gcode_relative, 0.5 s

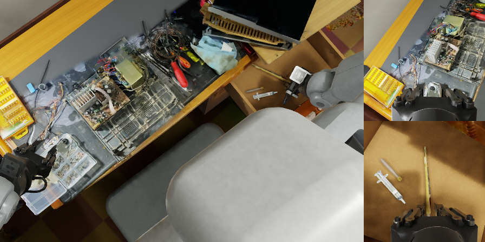R 198 -498 -147, 33 -11 -94, 40 -88 24, 22. L 399 197 202, 34 -39 -86, -87 -47 -13, 31. Camera 97 18 1266, 14 -11 -98, -61 -80 0

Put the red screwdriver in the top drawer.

T1 G91 G1 X14.7 Y50.4 Z67.3 A4.6 B4.3 C-3.9 S21.7
T2 G91 G1 X0.0 Y0.0 Z0.0 A0.0 B0.0 C0.0 S31.7
